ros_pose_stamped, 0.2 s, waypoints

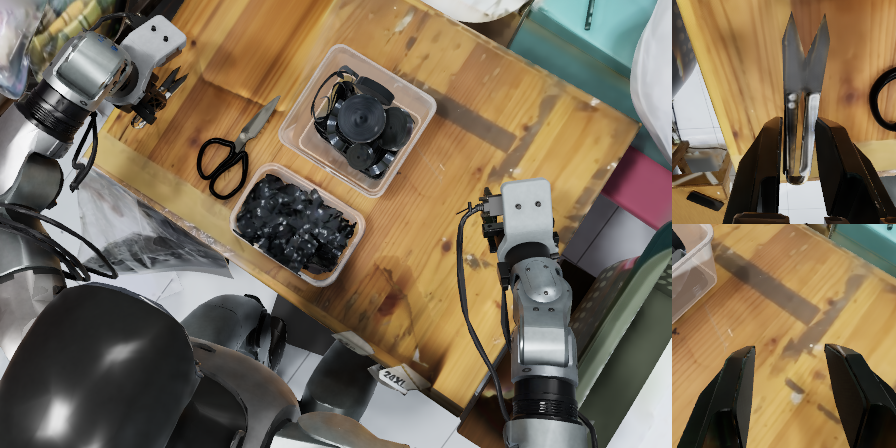R 316 -249 113, 69 31 -66, 41 -91 0, 38. L 301 230 75, 3 -3 -100, -39 -92 2, 18. Camera 186 -147 905, 4 11 -99, 31 -95 -9
right_pose: {position: {x: 0.3161, y: -0.2488, z: 0.1130}, orientation: {x: -0.890, y: -0.193, z: -0.405, w: 0.088}}
right_gripper: {position: 0.0380}
left_pose: {position: {x: 0.3013, y: 0.2299, z: 0.0749}, orientation: {x: 0.980, y: -0.198, z: 0.015, w: 0.012}}
left_gripper: {position: 0.0181}

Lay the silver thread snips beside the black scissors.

right_pose: {position: {x: 0.3161, y: -0.2488, z: 0.1129}, orientation: {x: -0.890, y: -0.193, z: -0.405, w: 0.087}}
right_gripper: {position: 0.0393}
left_pose: {position: {x: 0.3090, y: 0.2469, z: 0.0628}, orientation: {x: 0.990, y: -0.137, z: 0.019, w: 0.006}}
left_gripper: {position: 0.0000}
